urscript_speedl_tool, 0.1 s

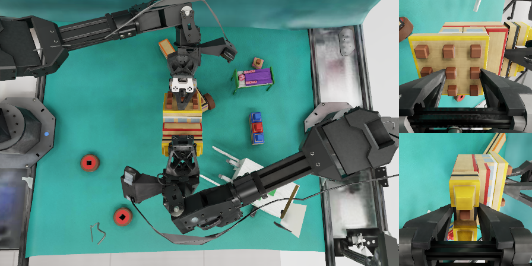R -8 642 87, -2 70 71, 0 -71 70, 31. L -12 647 201, -1 71 -70, 2 -70 -71, 45. Camera 826, 5 98 18, 100 -5 0

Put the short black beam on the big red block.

speedl(in_tool([0.001, 0.000, 0.024, 0.00, 0.00, 0.00]), a=5) # right
rq_move(255) # right
speedl(in_tool([0.000, 0.000, 0.000, 0.00, 0.00, 0.00]), a=5) # left
rq_move(255) # left
